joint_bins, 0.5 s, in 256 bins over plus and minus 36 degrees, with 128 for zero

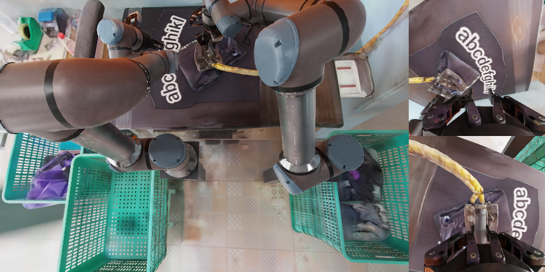R joints 116 -54 90 -128 -85 9, 543 160 150, 1 10 -99, -31 95 9, 30. L joints 94 -86 136 -169 -103 23, 488 386 241, 49 -19 -85, 37 93 0, 44. Camera -134 98 1036, 25 8 -96, 2 -100 -8

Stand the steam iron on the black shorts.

128 131 129 124 128 128 1 128 128 128 128 128 128 128
